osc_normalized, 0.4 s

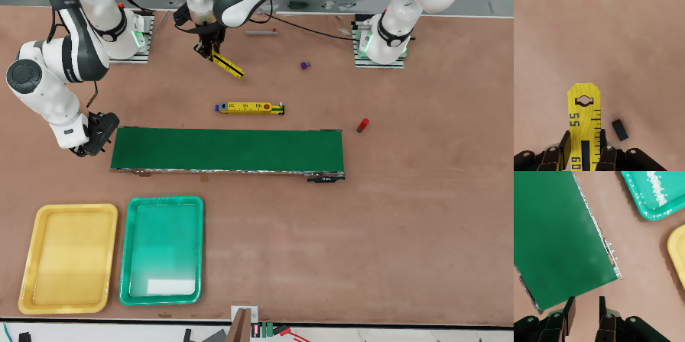R 494 -447 162, 1 0 -100, 90 -43 0, 30. L 123 -134 122, 1 2 -100, -79 62 1, 34. Camera 865 19 1036, -32 1 -95, -1 100 1

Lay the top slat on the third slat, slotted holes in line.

[0.000, 0.000, 0.000, 0.000, 0.000, 0.000, 0.33, 0.319, 0.142, 0.002, 0.004, -0.001, 0.282, 1.00]
